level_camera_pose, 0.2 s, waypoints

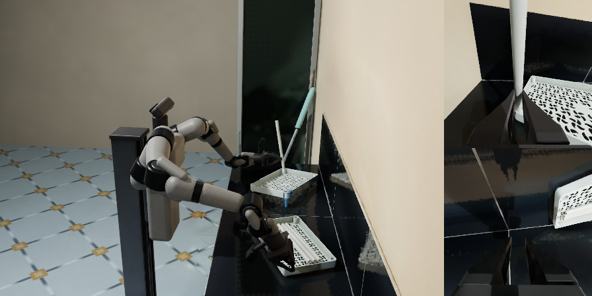R 212 801 1141, 52 85 1, 16 -11 98, 25. L 301 835 2127, 98 -8 -19, -20 -8 -98, 13. Base. Camera 925, 0 34 94, 100 0 0
R553700535552585501516489598025 L575709782598492481480492402013 B500500500

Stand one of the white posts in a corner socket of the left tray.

L574711781597489480479491403000
